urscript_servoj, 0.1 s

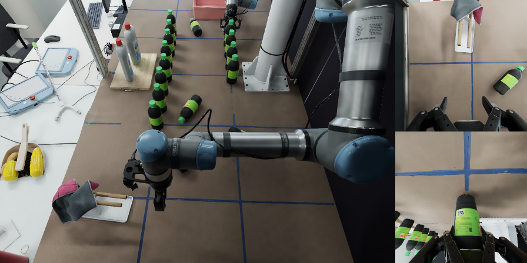R joints 13 -106 105 3 99 181, 203 -301 102, 5 74 -67, -100 5 -2, 66. L joints -91 -91 -88 -93 -135 1, 505 852 214, 2 2 -100, -2 -100 -2, 88. Camera 381 1143 993, 2 -58 -81, -100 -2 0
servoj([0.2240, -1.8565, 1.8294, 0.0584, 1.7316, 3.1613]) # right
rq_move(64) # right
servoj([-1.5939, -1.5853, -1.5396, -1.6146, -2.3585, 0.0126]) # left
rq_move(0) # left

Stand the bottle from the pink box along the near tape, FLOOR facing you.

servoj([0.2302, -1.8251, 1.7465, 0.1876, 1.7501, 3.1823]) # right
rq_move(180) # right
